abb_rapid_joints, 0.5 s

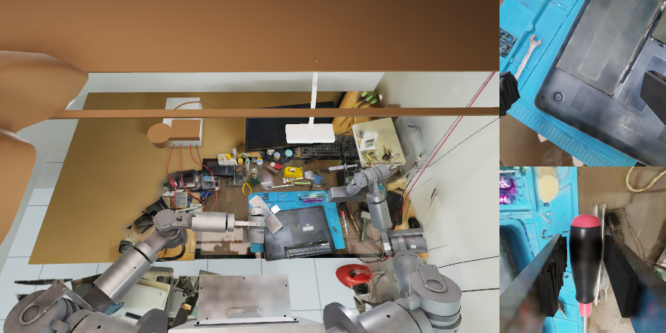R joints 135 -51 -103 -89 30 128 18, 484 -483 81, 5 -10 -99, 0 -99 10, 26. L joints 20 105 4 -60 -59 73 -40, 414 -133 108, 21 -29 -93, -82 -57 -1, 89. Camera 69 5 1269, 46 -3 -89, -3 -100 2
T_ROB_R: MoveAbsJ [134.7,-51.1,-102.6,-89.4,29.9,128.1,18.2], vmax, fine, tool0;
T_ROB_R: g_MoveTo 26.0;
T_ROB_L: MoveAbsJ [20.1,105.1,3.5,-59.5,-58.7,72.9,-40.3], vmax, fine, tool0;
T_ROB_L: g_MoveTo 88.9;

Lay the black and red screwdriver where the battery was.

T_ROB_R: g_MoveTo 19.0;
T_ROB_L: MoveAbsJ [21.8,106.7,-1.5,-64.2,-45.3,88.2,-65.2], vmax, fine, tool0;
T_ROB_L: g_MoveTo 87.6;
